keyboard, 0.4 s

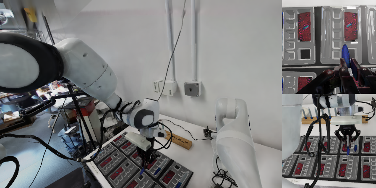R -70 547 431, -25 93 -26, -70 1 71, 14. Camera 644, -5 34 94, 99 16 0

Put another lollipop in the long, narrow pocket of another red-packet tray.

> a27 f19 s53 k10 j10 x14
